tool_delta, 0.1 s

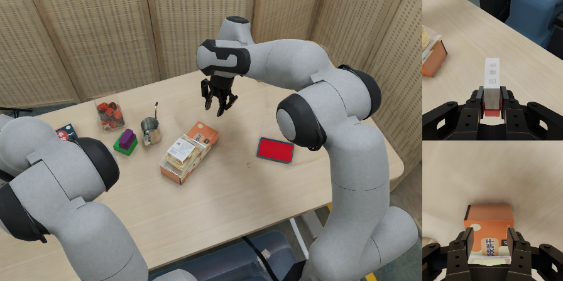R 10 1089 801, -20 94 -27, 81 0 -59, 40. L -342 1084 513, 74 62 -24, -33 2 -94, 17. Camera 1219, 0 85 52, 100 0 0

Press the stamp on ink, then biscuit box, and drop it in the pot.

R500500500500500500500 L542499505502497494483
